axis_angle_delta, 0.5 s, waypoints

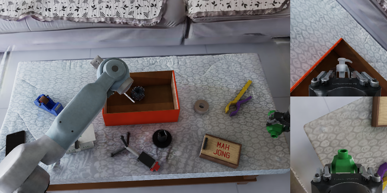R 506 -505 73, 17 -4 -99, 40 91 3, 54. L 709 81 84, 45 4 -89, 64 -72 28, 28. Camera 116 -3 967, 52 -2 -85, -5 -100 0

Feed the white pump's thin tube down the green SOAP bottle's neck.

right position: 0.8 10.5 8.2; rotation: 0.49 0.47 -0.73 27.5; gripper: 1.3
left position: -3.6 -4.3 12.2; rotation: -0.22 -0.74 -0.63 34.6; gripper: 0.0
